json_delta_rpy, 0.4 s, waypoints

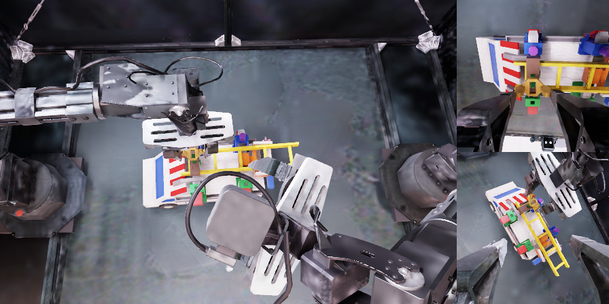R -97 1 396, 55 49 -68, 83 -42 36, 67. L 28 86 210, 0 0 -100, 7 -100 0, 43. Camera -188 29 822, 34 -2 -94, -3 -100 1

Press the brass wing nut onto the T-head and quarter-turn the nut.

{"right": {"grip": 0.98}, "left": {"position": {"x": -1.9, "y": -0.2, "z": -3.7}, "grip": 0.00}}
